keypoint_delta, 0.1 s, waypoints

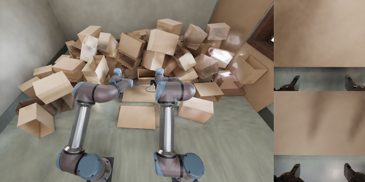R 202 997 870, 0 100 0, 4 0 100, 87. L -211 1001 884, 0 100 0, -5 0 -100, 88. Camera 1046, -2 75 66, 100 3 0

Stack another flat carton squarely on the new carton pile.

R500500500500500500500500500 L507505421500501501499500501
